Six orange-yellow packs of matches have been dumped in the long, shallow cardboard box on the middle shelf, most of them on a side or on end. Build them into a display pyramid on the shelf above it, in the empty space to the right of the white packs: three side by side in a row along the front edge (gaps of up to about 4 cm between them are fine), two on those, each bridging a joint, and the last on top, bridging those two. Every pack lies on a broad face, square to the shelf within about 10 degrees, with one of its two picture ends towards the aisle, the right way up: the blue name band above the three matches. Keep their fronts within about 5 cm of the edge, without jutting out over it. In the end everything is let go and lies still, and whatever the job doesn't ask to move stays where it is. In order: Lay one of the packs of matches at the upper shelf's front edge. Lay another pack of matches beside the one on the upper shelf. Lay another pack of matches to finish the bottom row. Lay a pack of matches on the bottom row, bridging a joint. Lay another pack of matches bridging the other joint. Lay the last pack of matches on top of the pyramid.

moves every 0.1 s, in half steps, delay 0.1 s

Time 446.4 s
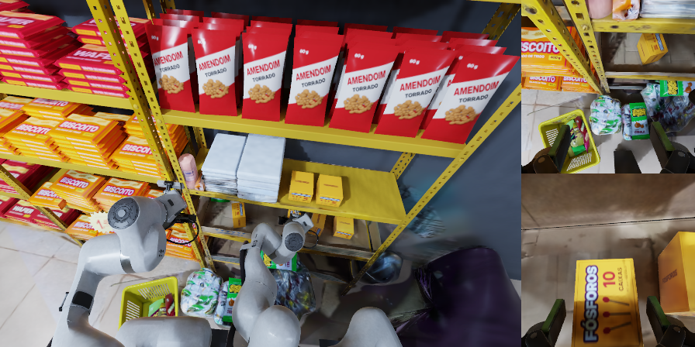C548 R550763406515570570598500479089e511679263 L431687360504587549600500492090e437644209

R500498500500500500460
R500498500500500500460
R500488496506500497460
R499478490510500497460
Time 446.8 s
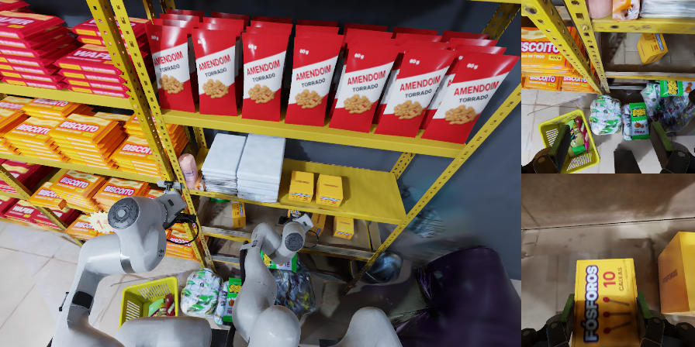C548 R550763406515569570598500479067e511679262 L431687360504587549600500492090e437644209

R496458476518500496460
R492444465524500496490
R495460474516500496490
R499490490
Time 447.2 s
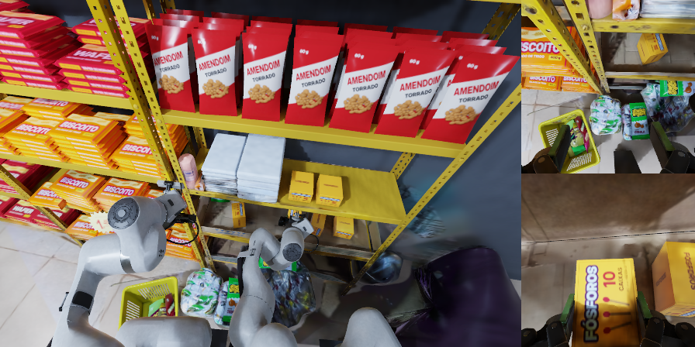C548 R548755402517560578598500479067e510682254 L431687360504587549600500492090e437644209

R509502507
R507498511
R496498500
R498498496
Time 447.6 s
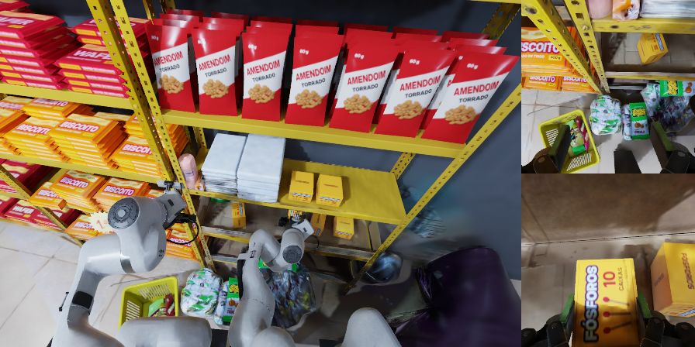C548 R549755402517559579598500479067e510683253 L431687360504587549600500492090e437644209

R504498498
hold
hold
hold
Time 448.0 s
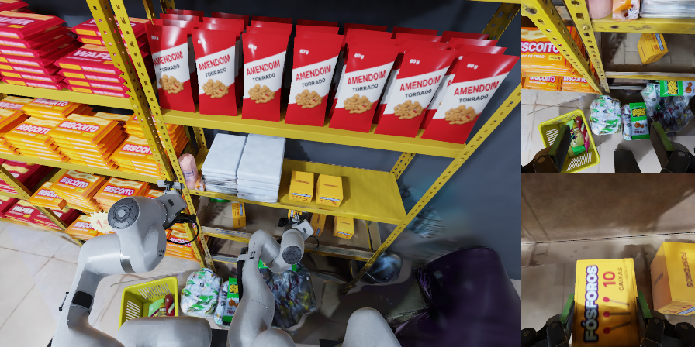C548 R549754401517559579598500479067e510683252 L431687360504587549600500492090e437644209

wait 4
R498480484515506507490
R497460466529510511490
R498438440534510517490
R500430426532508521490
